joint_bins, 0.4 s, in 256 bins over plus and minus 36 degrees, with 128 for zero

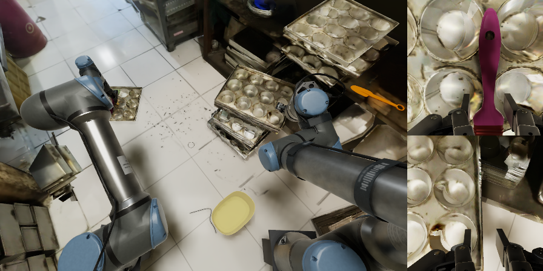R joints -67 -97 -137 -16 67 46, 517 -338 333, 44 -23 -87, -47 -88 0, 29. L joints -60 -163 -52 -55 90 209, 779 606 53, -1 0 -100, -1 100 0, 40. Camera 76 1 1007, 44 2 -90, 3 -100 -1

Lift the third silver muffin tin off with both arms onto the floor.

128 128 128 128 128 128 87 128 131 127 126 128 128 116
